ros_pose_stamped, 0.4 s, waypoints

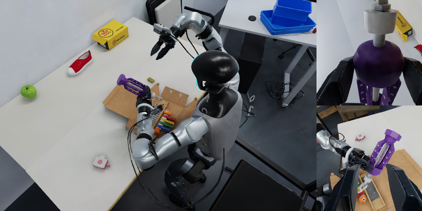R 299 -16 357, 14 85 -51, 96 -25 -14, 34. L 309 58 191, 67 -74 -2, 42 40 -82, 57. Camera -145 516 958, 37 -46 -81, -78 -63 0
right_pose: {position: {x: 0.2993, y: -0.0162, z: 0.3573}, orientation: {x: -0.708, y: -0.503, z: -0.350, w: 0.350}}
right_gripper: {position: 0.0340}
left_pose: {position: {x: 0.3094, y: 0.0578, z: 0.1907}, orientation: {x: -0.043, y: 0.711, z: -0.547, w: 0.440}}
left_gripper: {position: 0.0572}

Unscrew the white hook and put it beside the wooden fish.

right_pose: {position: {x: 0.2997, y: -0.0319, z: 0.3539}, orientation: {x: -0.733, y: -0.487, z: -0.318, w: 0.353}}
right_gripper: {position: 0.0350}
left_pose: {position: {x: 0.3059, y: 0.0563, z: 0.1882}, orientation: {x: -0.194, y: 0.734, z: -0.547, w: 0.354}}
left_gripper: {position: 0.0396}
